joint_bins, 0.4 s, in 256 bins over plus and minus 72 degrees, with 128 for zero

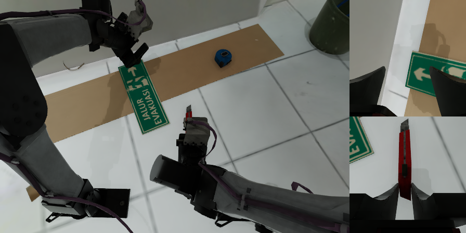R joints 71 81 23 -8 50 61, 177 -50 22, 81 0 -58, 0 -100 -1, 24. L joints -4 118 84 -19 21 49, 502 160 74, 54 -39 -75, -78 -56 -27, 86. Camera 61 -9 553, 36 2 -93, 2 -100 -1

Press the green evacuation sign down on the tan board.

128 128 128 128 128 128 160 128 128 128 128 128 128 254
